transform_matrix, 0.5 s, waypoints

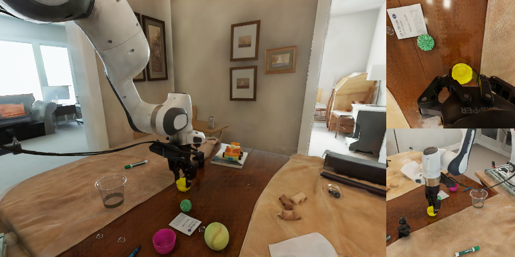R 599 70 35, 1 0 -100, -12 99 0, 58. Camera 204 -449 435, 63 73 -27, 75 -66 -1
matrix: -0.993 -0.115 0.008 0.599 -0.115 0.993 -0.001 0.070 -0.008 -0.002 -1.000 0.035; gripper: 0.058

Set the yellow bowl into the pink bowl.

matrix: -0.993 -0.117 -0.006 0.552 -0.117 0.993 -0.001 0.028 0.006 -0.001 -1.000 0.077; gripper: 0.017
